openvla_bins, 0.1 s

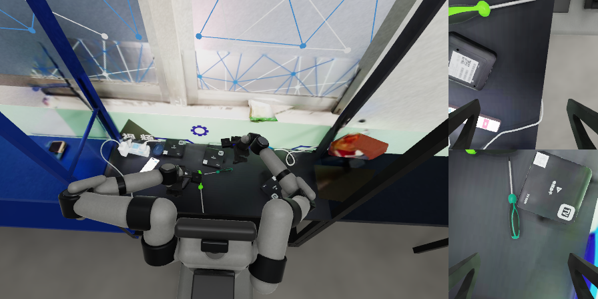R 48 27 1255, -42 51 75, -11 -85 51, 89. L -208 165 1117, -5 54 84, -2 84 -54, 89. Camera 1221, 2 -52 -85

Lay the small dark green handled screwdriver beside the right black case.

121 134 129 128 135 119 253 128 128 128 128 128 128 253
